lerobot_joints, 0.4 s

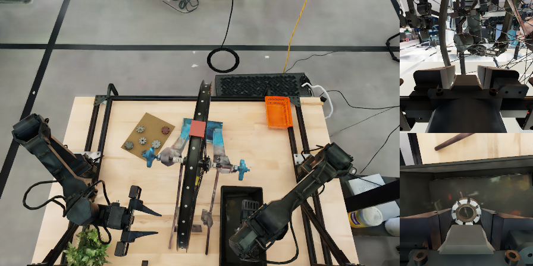R joints 40 107 87 -60 0 -132, -245 -157 125, -9 14 -99, 99 -12 -11, 39. L joints -47 78 48 30 -41 3, -232 112 317, -14 -99 -1, 99 -14 5, 38. Camera -290 -5 1033, 42 0 -91, 0 -100 1
{"right_j1.pos": 39.9, "right_j2.pos": 106.6, "right_j3.pos": 87.2, "right_j4.pos": -60.2, "right_j5.pos": 0.1, "right_j6.pos": -132.4, "right_grip.pos": 49, "left_j1.pos": -47.0, "left_j2.pos": 77.6, "left_j3.pos": 47.9, "left_j4.pos": 30.0, "left_j5.pos": -41.2, "left_j6.pos": 3.4, "left_grip.pos": 48}

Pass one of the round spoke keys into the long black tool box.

{"right_j1.pos": 42.7, "right_j2.pos": 128.5, "right_j3.pos": 103.9, "right_j4.pos": -64.1, "right_j5.pos": -0.9, "right_j6.pos": -134.9, "right_grip.pos": 0, "left_j1.pos": -49.6, "left_j2.pos": 95.9, "left_j3.pos": 53.6, "left_j4.pos": 42.3, "left_j5.pos": -43.7, "left_j6.pos": 5.2, "left_grip.pos": 48}
